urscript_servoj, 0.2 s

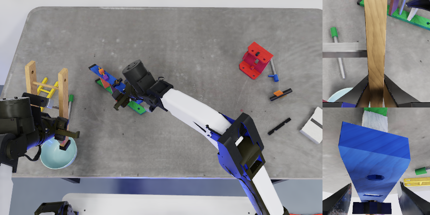R joints 47 133 110 -21 -4 174, 420 161 100, 42 57 -71, -81 58 -1, 48. L joints 5 55 57 -57 11 16, 252 292 204, 55 -14 -82, -24 -97 0, 12. Camera 13 15 839, 41 1 -91, 2 -100 0
servoj([0.8280, 2.3169, 1.9227, -0.3674, -0.0784, 3.0361]) # right
rq_move(117) # right
servoj([0.0803, 0.9630, 0.9988, -0.9878, 0.1949, 0.2749]) # left
rq_move(221) # left

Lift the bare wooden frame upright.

servoj([0.8342, 2.3186, 1.9266, -0.3668, -0.0959, 3.0364]) # right
rq_move(103) # right
rq_move(255) # left
